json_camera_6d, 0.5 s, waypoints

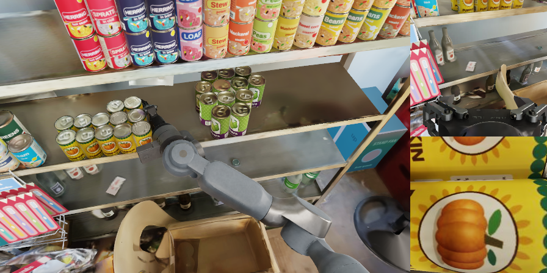R -207 -115 862, -49 -59 64, -8 -70 -71, 0. L -389 335 606, 18 -25 95, 98 15 -15, 103. Camera 643, 0 -62 -79
{"right": {"position": [-0.207, -0.115, 0.862], "rotation": [-0.868, 0.396, -0.301, -0.077, -0.704, -0.706], "gripper": 0.000}, "left": {"position": [-0.389, 0.335, 0.606], "rotation": [0.109, -0.957, -0.270, 0.977, 0.153, -0.147], "gripper": 0.103}}

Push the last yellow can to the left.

{"right": {"position": [-0.198, -0.118, 0.863], "rotation": [-0.874, 0.386, -0.294, -0.074, -0.705, -0.706], "gripper": 0.000}, "left": {"position": [-0.389, 0.335, 0.606], "rotation": [0.109, -0.957, -0.270, 0.977, 0.153, -0.147], "gripper": 0.103}}
